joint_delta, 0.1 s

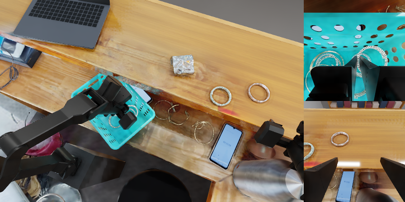R joints 1 70 75 -45 0 0, 351 -307 285, 77 1 -64, 2 -100 0, 86. L joints -19 78 46 -30 7 8, 294 189 74, 41 -26 -87, -48 -88 4, 3. Camera 115 3 779, 32 13 -94, 38 -93 0

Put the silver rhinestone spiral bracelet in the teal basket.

L508570464567516563497
